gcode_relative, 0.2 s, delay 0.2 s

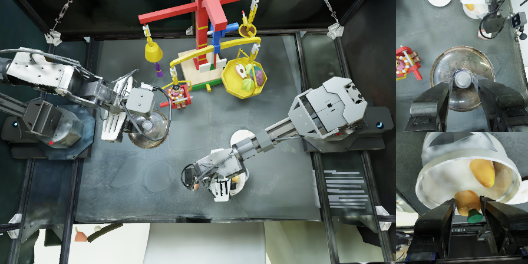R -178 -117 56, 1 -45 -89, 100 1 0, 32. L -58 131 261, -9 -47 -88, -98 18 0, 25. Camera -257 -3 828, 29 0 -96, -2 -100 0

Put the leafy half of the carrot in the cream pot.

T1 G91 G1 X-0.1 Y-0.2 Z-3.5 A0.0 B0.0 C0.0 S0.0
T2 G91 G1 X0.0 Y0.0 Z0.0 A0.0 B0.0 C0.0 S0.0
